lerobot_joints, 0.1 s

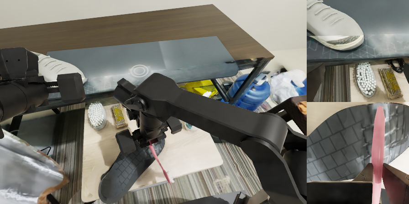R joints 42 103 85 -72 -4 25, 236 0 108, -4 6 -100, 30 -95 -7, 8. L joints 0 69 74 -44 1 0, 351 229 283, 78 -1 -63, -1 -100 1, 86. Camera 60 17 576, 58 -9 -81, -14 -99 1
{"right_j1.pos": 42.0, "right_j2.pos": 102.6, "right_j3.pos": 84.7, "right_j4.pos": -71.7, "right_j5.pos": -4.1, "right_j6.pos": 24.5, "right_grip.pos": 10, "left_j1.pos": 0.0, "left_j2.pos": 69.4, "left_j3.pos": 74.2, "left_j4.pos": -43.9, "left_j5.pos": 0.7, "left_j6.pos": -0.2, "left_grip.pos": 100}

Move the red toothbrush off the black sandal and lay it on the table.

{"right_j1.pos": 41.1, "right_j2.pos": 100.6, "right_j3.pos": 83.3, "right_j4.pos": -73.9, "right_j5.pos": -2.7, "right_j6.pos": 2.1, "right_grip.pos": 0, "left_j1.pos": 0.0, "left_j2.pos": 69.4, "left_j3.pos": 74.2, "left_j4.pos": -43.9, "left_j5.pos": 0.7, "left_j6.pos": -0.2, "left_grip.pos": 100}
